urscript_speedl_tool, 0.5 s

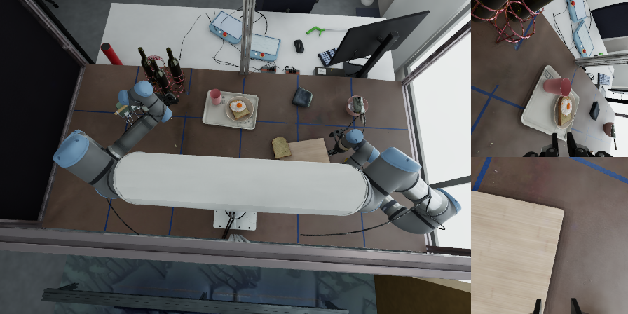R 648 1502 470, 2 100 -1, 93 -2 36, 40. L -341 1301 731, 67 67 33, 60 -74 30, 17. Camera 1584, 1 96 28, 100 -1 0

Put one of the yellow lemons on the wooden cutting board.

speedl(in_tool([-0.121, 0.127, -0.016, 0.03, 0.00, 0.46]), a=5) # right
rq_move(137) # right
speedl(in_tool([0.000, 0.000, 0.000, 0.00, 0.00, 0.00]), a=5) # left
rq_move(203) # left
